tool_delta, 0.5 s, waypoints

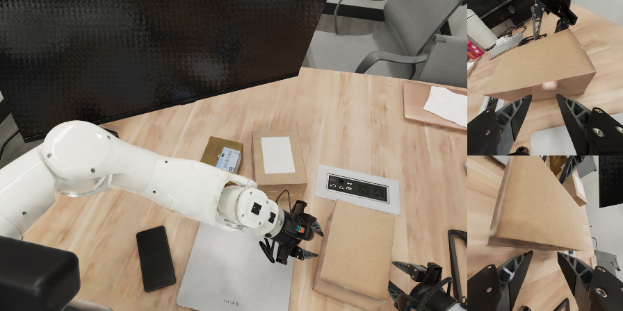R 373 753 211, -22 66 72, 22 -68 70, 44. L 198 751 285, 74 67 -8, -38 32 -87, 45. Camera 839, 0 81 59, 100 0 0

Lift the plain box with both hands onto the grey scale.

R521499515501501499499 L524503515500502500501
